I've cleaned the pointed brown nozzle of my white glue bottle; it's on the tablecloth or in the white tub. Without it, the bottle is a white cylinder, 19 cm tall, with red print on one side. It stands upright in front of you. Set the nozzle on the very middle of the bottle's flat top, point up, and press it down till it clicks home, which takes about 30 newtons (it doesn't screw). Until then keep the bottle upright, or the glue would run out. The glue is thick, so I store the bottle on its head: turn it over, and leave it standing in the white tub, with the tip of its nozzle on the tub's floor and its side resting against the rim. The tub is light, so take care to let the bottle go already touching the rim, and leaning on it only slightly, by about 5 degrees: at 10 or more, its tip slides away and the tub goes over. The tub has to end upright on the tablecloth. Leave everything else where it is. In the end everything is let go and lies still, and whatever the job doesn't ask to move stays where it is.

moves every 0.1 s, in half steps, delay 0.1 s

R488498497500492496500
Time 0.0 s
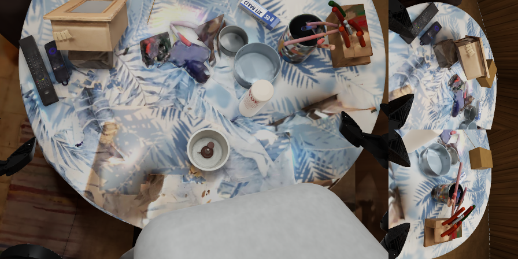C580 R594669293483560578598505518092e573656178 L402665285539558571588500452093e424647173

R476496493497484490500
R449490487495468480488
R429486482492454472488
R416486477492446468480
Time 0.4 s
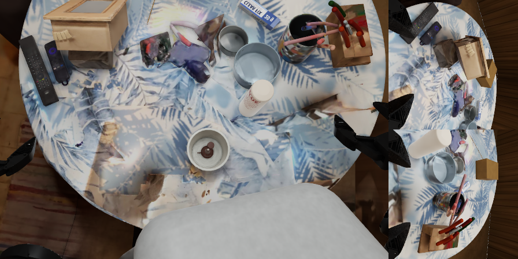C580 R587667292476564573594496534088e581653176 L402665285539558571588500452093e424647173

R414488477492444468486
R414492475492444468482
R414494477492444468488
R414498477492444468483
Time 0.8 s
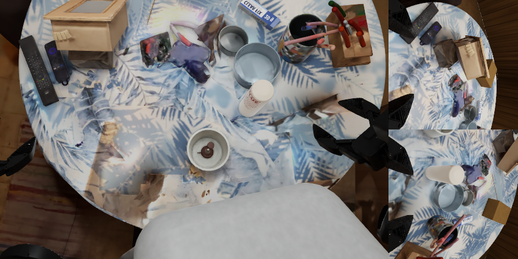C580 R571665287466574558571480567067e603643179 L402665285539558571588500452093e424647173

R415502479494444466487
R414508477494444466483
R415510479494442468488
R417514479494442468489
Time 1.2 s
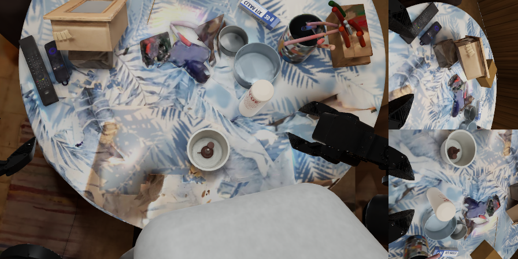C580 R553666282465585539534472590049e621631200 L402665285539558571588500452093e424647173

R421518481494444466493
R419526481494442464492e464466668
R411532479494436460494e438472672
R408542477491434458492e418470665
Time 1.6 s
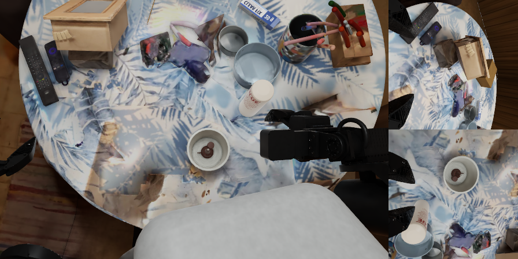C580 R538670278471593523494474596038e620623229 L402665285539558571588500452093e424647173

R415544479494436460494e407468646
R423544485496442464492
R425546484496444466495
R431544488496452470493
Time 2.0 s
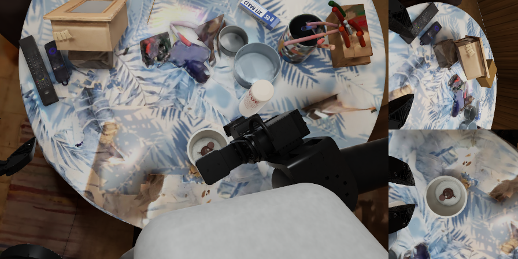C580 R520679273490599509448487584030e602618256 L402665285539558571588500452093e424647173

R441538489494460474495e402466566
R459526492497472482500e431460548
R476512503501482488500
R492506502500492494500
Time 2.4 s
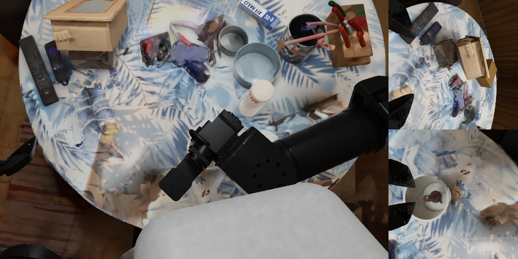C580 R509686271503600505427499568025e585614268 L402665285539558571588500452093e424647173

hold
hold
hold
R498518504502490500500
R492536504502480500500
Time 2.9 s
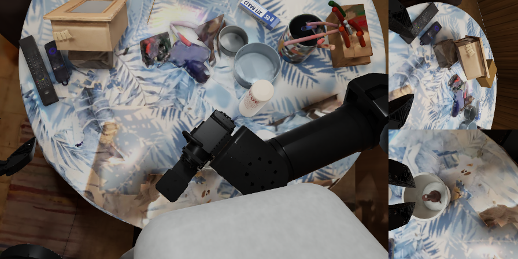C580 R508687271504600505424500565025e583613269 L402665285539558571588500452093e424647173

R498554502500488500500
R504560502e500514494
R508564500e498516494
R506562500
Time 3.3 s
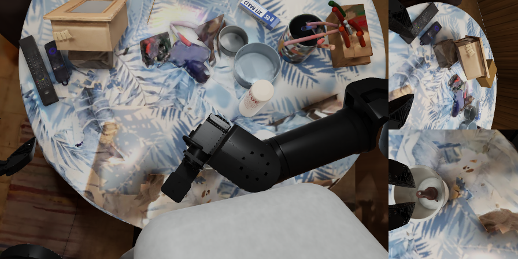C580 R507697272503600506420499560025e584616267 L402665285539558571588500452093e424647173

R504562500
R502562498
R502552498
R502544498
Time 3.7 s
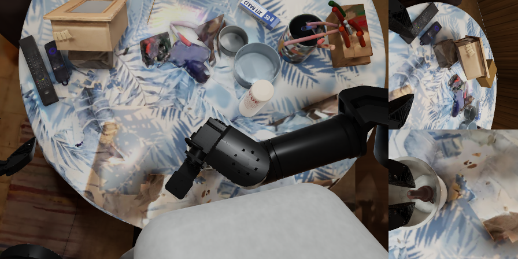C580 R508709273504600506420499560025e583620265 L402665285539558571588500452093e424647173

R502528498
R500516496
R498508498500500500475
R498504498500500500475
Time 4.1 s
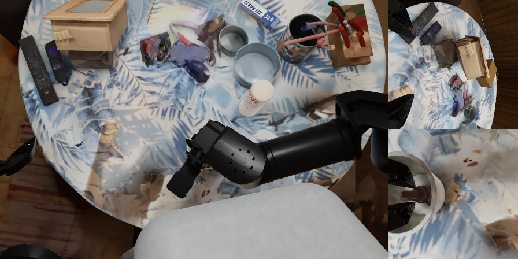C580 R508713273504600506420500560021e583622264 L402665285539558571588500452093e424647173

R498502498500500500484
R498502498500500500489
R500502498500500500489
R500502498498500500489
hold
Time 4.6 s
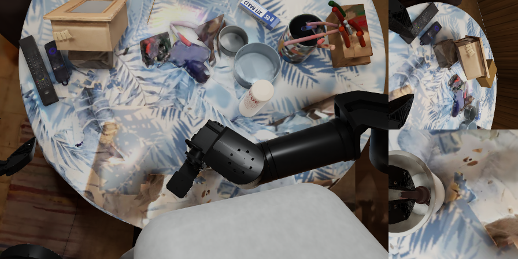C580 R508714273504600506420500560011e583623264 L402665285539558571588500452093e424647173

hold
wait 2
R500486498
R500474498
R496440500
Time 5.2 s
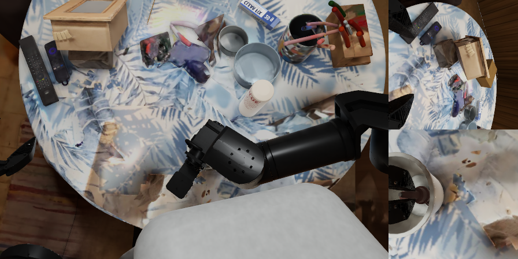C580 R508713272504600505420501560011e583622264 L402665285539558571588500452093e424647173

R496416502
R496402508504494502490
R503400512504490502490
R514400525502484502490
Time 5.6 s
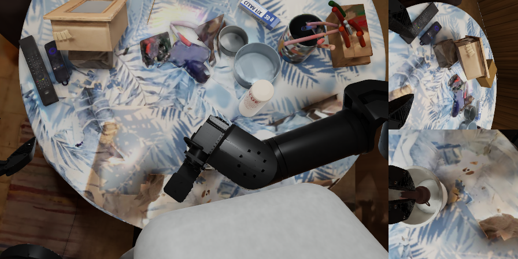C580 R508697271505600505419501558012e585615267 L402665285539558571588500452093e424647173

R522402535502478500490
R537404552504472500490
R544406557504464502490
R558416573504460502490
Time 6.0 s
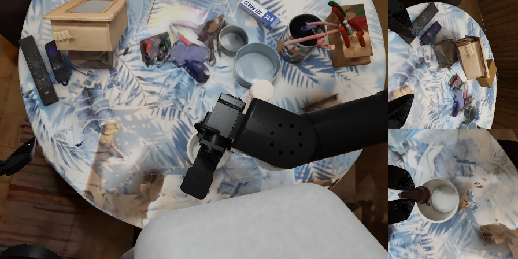C580 R514679277504600505408501540011e595602267 L402665285539558571588500452093e424647173

R565424582504456502490e564418472
R574432592504456500490e552426473
R578438596506456500490
R576452592504458500490
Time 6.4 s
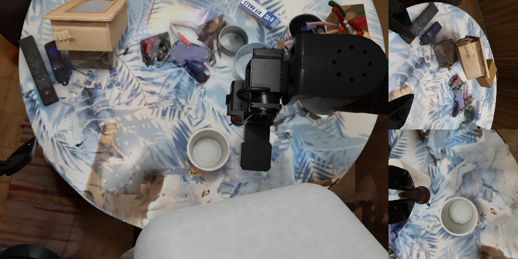C580 R527665290501600505400501505011e607589262 L402665285539558571588500452093e424647173

R573462586502460500490
R554484565502472500490
R535504546504484500490
R513514519502492500490
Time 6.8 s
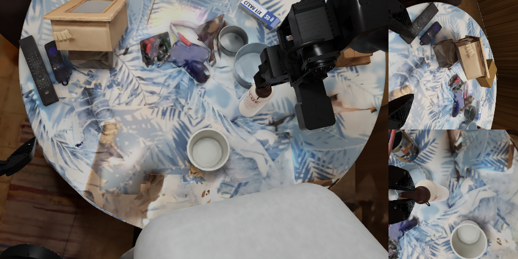C580 R540661304499600506402501479011e608584261 L402665285539558571588500452093e424647173

R502516508
R498510502
hold
hold
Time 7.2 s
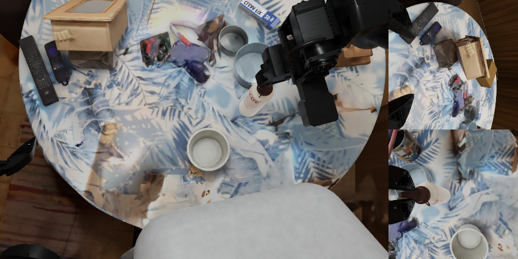C580 R541663306499600507403501477011e608585262 L402665285539558571588500452093e424647173

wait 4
R502504504
R504510508
R502514504
R500514500
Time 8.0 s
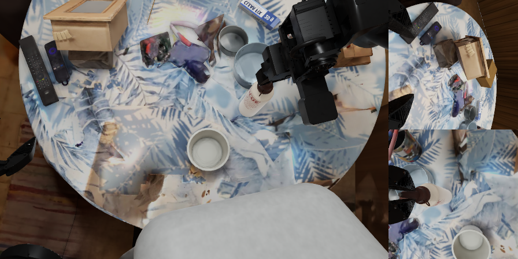C580 R541664307499600507403501477011e608586262 L402665285539558571588500452093e424647173

R500514498
R502514498
R502512496
R502512496
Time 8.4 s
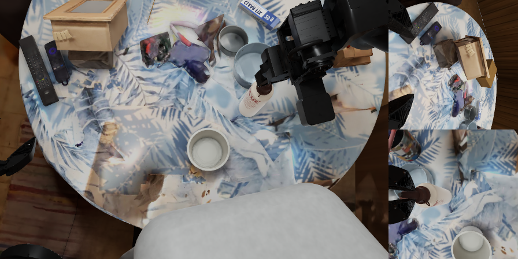C580 R541667307499600507403501477011e608587262 L402665285539558571588500452093e424647173

R502514496
R502518494498500498490
R504520492
R503522490
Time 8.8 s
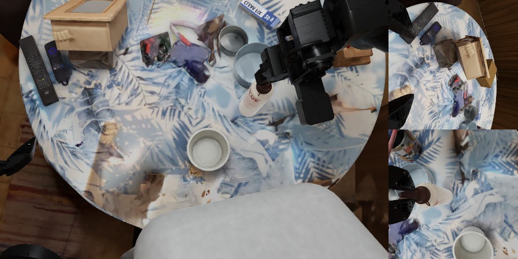C580 R541667308499600508403501477011e608587262 L402665285539558571588500452093e424647173

R503526488
R503526486
R503522488496498498490
R500500500500500500490
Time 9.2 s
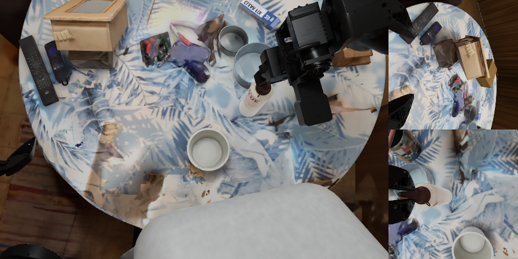C580 R541668307499600508403501478012e607588262 L402665285539558571588500452093e424647173

R500500500
R500492500
R500492500
R500492502
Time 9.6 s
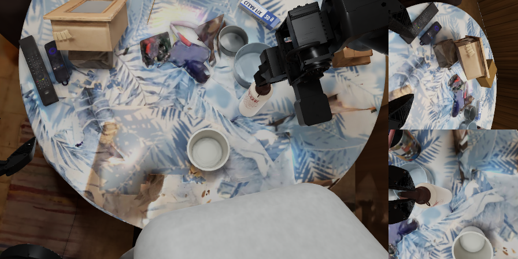C580 R541668307499600508403501478012e607588262 L402665285539558571588500452093e424647173

R500492502
R500488502
R500484502
R500484502
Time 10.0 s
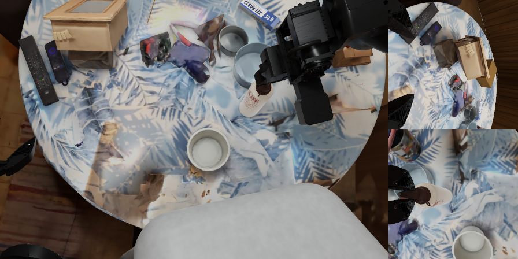C580 R541667307499600508402501478012e607587262 L402665285539558571588500452093e424647173

R500488502
R500492502
R500494502
R500494502
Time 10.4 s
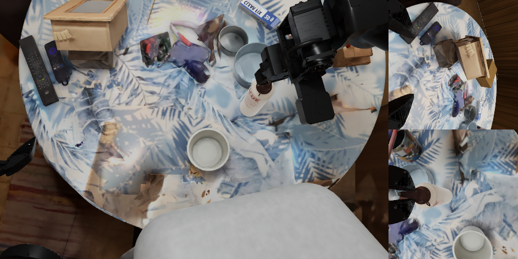C580 R541666308499600508403501478012e607587262 L402665285539558571588500452093e424647173

R500496502
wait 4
R500502500
R500506500
R500512500
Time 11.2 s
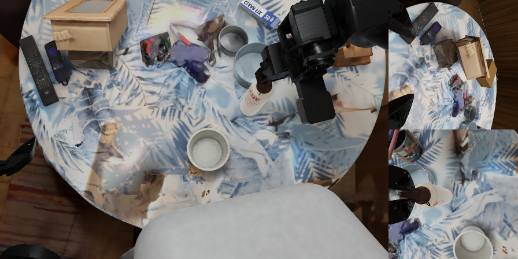C580 R541665308499600508403501478011e607586262 L402665285539558571588500452093e424647173

R500516498
R500514498
R500512498
R500508498500500500540
